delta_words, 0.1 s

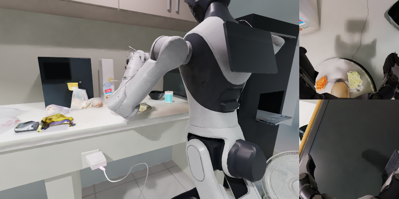R 414 -128 1292, -52 58 62, 77 0 64, 120. L -114 107 1031, -23 58 78, 96 1 28, 120. Camera 279, 0 22 98, 100 0 0

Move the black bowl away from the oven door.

L right 3 down 1 away 3 cw 3 tipleft 2
